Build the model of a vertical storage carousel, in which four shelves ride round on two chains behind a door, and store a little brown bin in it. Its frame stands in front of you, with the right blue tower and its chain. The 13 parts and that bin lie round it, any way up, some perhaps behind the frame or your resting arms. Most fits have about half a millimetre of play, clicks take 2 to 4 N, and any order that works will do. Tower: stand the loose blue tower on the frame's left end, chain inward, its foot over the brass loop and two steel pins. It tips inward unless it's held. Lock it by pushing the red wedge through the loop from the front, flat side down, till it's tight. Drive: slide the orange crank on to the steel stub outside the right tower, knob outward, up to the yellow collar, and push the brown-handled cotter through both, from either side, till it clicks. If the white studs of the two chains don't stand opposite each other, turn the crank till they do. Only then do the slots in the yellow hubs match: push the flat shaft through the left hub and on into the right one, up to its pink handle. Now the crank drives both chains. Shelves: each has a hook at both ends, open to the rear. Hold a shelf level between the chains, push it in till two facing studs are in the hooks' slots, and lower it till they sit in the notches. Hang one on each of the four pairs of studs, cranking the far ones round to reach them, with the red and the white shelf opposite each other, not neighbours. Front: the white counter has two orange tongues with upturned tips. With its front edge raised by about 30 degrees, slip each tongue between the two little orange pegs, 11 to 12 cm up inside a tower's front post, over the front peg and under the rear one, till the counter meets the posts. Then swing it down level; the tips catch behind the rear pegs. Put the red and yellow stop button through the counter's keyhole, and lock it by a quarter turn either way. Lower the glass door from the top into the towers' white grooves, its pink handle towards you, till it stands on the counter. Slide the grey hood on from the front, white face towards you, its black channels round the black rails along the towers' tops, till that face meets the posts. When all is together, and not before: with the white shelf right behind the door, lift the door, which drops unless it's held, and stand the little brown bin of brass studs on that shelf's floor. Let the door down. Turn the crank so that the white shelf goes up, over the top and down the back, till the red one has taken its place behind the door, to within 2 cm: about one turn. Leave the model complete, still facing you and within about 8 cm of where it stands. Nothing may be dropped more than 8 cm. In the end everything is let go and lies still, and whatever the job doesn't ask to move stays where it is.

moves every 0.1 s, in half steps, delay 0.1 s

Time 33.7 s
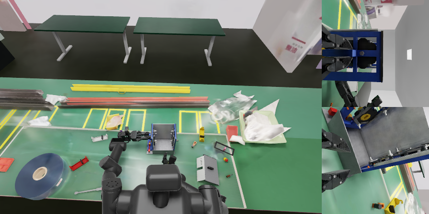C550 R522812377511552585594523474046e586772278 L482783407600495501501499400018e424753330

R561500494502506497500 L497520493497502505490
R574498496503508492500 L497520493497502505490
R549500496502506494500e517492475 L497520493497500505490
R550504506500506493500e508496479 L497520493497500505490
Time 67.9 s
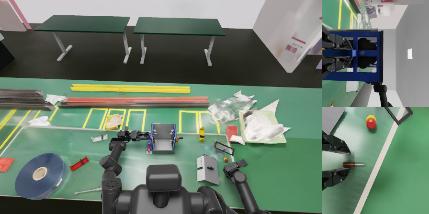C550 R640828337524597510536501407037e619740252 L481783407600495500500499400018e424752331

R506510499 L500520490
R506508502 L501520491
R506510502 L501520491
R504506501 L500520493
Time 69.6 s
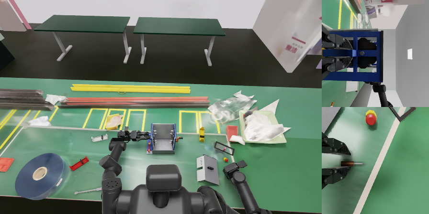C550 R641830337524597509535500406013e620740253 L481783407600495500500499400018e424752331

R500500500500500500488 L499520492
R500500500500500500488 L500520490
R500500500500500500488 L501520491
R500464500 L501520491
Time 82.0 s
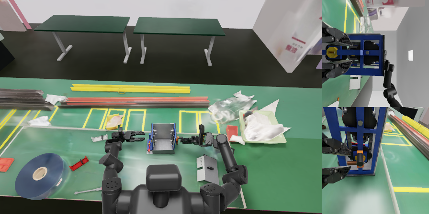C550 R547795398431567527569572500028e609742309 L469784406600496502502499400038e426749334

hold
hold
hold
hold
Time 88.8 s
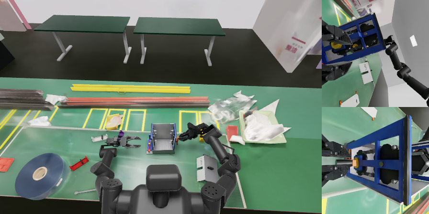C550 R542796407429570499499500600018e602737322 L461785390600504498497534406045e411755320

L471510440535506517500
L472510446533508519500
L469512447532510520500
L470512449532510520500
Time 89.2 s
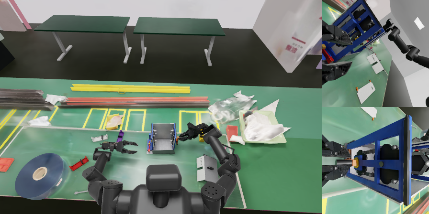C550 R542796407429570499499500600018e602737322 L455788377598520494484557420045e400753311

L468514448531510522500
L465516449529510525500
L462518449526510526500
L457522450524510529500
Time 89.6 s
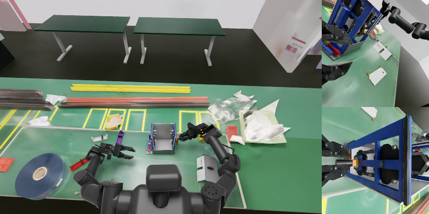C550 R542796407429570499499500600018e602737322 L449792368593536493469567433045e393749305

L455524449521510529500
L472510470512506518500
L472514470509504519500
L462524461510504527500
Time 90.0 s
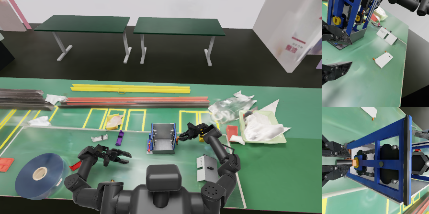C550 R542796407429570499499500600018e602737322 L442796359584553493453568443045e385744297

L463516469509502521500
L464518467504498522500
L454528461501496530500
L464518467500498524500
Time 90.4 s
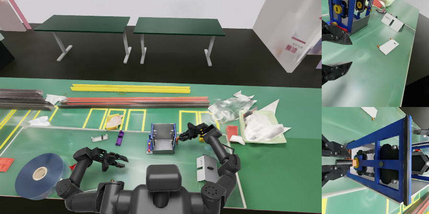C550 R542796407429570499499500600018e602737322 L432802352571570497439558446045e378737287

L465518466496494524500
L456526459491490530500e477454452
L469516468493494520500e489474468
L471516468492492519500
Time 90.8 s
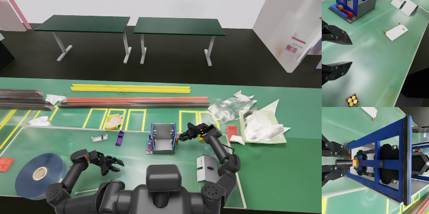C550 R542796407429570499499500600018e602737322 L425806345559581497433546441045e374729278

L458522466486486527500
L455520456484480530500
L458518456483478527500
L459514454486474524500
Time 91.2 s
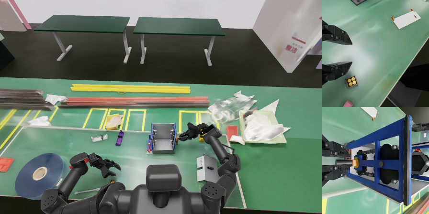C550 R542796407429570499499500600018e602737322 L416810338541591494435525428045e374728268

L460508460487472522500
L462506461488470521500
L462504464489470522500
L465504463491466520500
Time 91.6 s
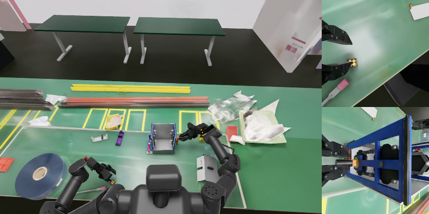C550 R543796407429570499499500600018e602737322 L407812330526596492449507414045e378731256

L468502465493466517500
L469500464494466515500
L468498465495464518500
L482498480498480510500
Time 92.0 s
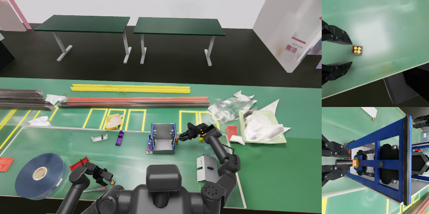C550 R543796407429570499499500600018e602737322 L400813323515599493472497404045e383732245

L487496484500480507500e510488472
L479496481500474510500e513486468
L483498479499478509500
L487498484501478508500
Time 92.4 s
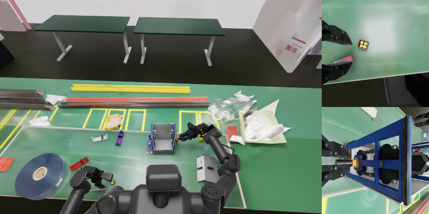C550 R543796407429570499499500600018e602737322 L397813320510599494487496401045e387732239

L488498486503476507500
L492498484501478506500
L492498490502486504500e505490486
L496498492502486504500e505488486
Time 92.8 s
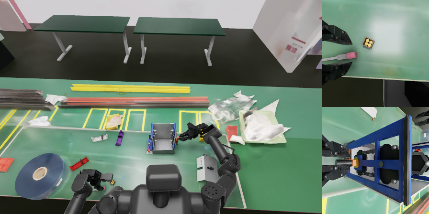C550 R543796407429570499499500600018e602737322 L395812318506600498501497400045e390732234

L492496490502484504500
L494496491504482505500
L492496490504480505500
L497498493502488501500
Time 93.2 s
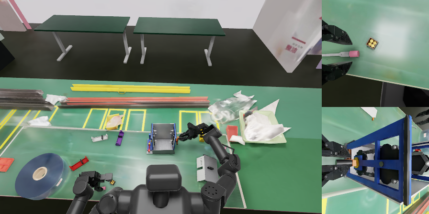C550 R543796407429570499499500600018e602737322 L393811316502600500514500401045e392731231

Le498494499
hold
hold
hold
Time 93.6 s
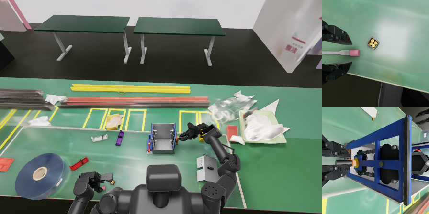C550 R543796407429570499499500600018e602737322 L393812315503600500516500401045e393731231

hold
L503526502
L507548505501502498500
L507540500
L503534500
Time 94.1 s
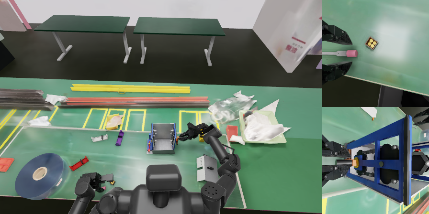C550 R543796407429570499499500600018e602737322 L394818316503600501515500401045e392732232

L502536501
L503534500
L503528500
L502524501
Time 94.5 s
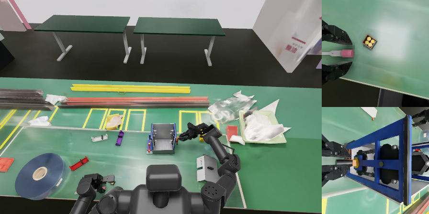C550 R543796407429570499499500600018e602737322 L394823316503600501515500401045e392734233

L501520498
L500516500
L500514500
L500512500
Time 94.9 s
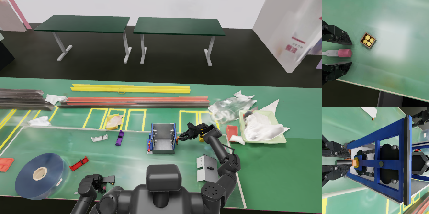C550 R543796407429570499499500600018e602737322 L394827316503600501515500401045e392735234

L500512500
L500512500
L500508500
L500504500
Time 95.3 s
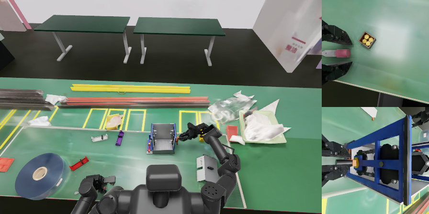C550 R543796407429570499499500600018e602737322 L394829316503600501515500401045e392735234

hold
hold
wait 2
L500500500500500500463
L500500500500500500463
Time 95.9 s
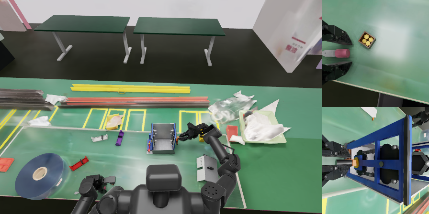C550 R543796407429570499499500600018e602737322 L394829316503600501515500401037e392735235

L500500500500500500472
L500500500500500500488
L500500500500500500488
L500500500500500500488
L500466500
L500430500
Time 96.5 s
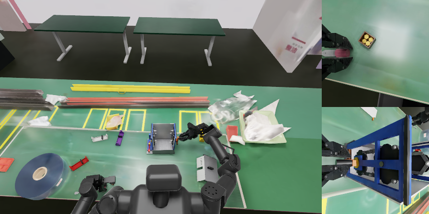C550 R543796407429570499499500600018e602737322 L394828316503600500515500401022e392735234

L505432518513508492490
L510452534524516483490
L511462540528514481490
L511462544530510482490
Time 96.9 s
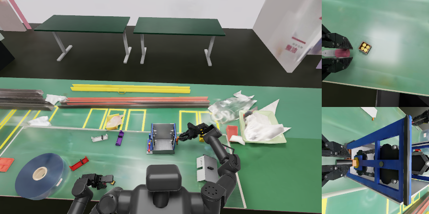C550 R543796407429570499499500600018e602737322 L398816323515598514507513401022e393732230

L514462546531506480490
L515462548531504480490
L515462548531502480490
L517462549532500479490
